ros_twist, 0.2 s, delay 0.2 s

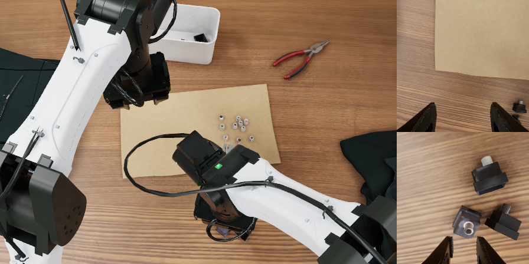R 230 -37 59, 4 1 -100, -24 -97 -2, 22. L 391 109 199, 3 1 -100, 22 -97 -1, 45. Camera 6 -7 910, 42 2 -91, 1 -100 -2

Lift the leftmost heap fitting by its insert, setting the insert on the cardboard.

right_twist: {linear: {x: 0.001, y: -0.002, z: -0.020}, angular: {x: 0.00, y: 0.00, z: 0.02}}
right_gripper: {position: 0.023}
left_twist: {linear: {x: 0.000, y: 0.000, z: 0.000}, angular: {x: 0.00, y: 0.00, z: 0.00}}
left_gripper: {position: 0.045}
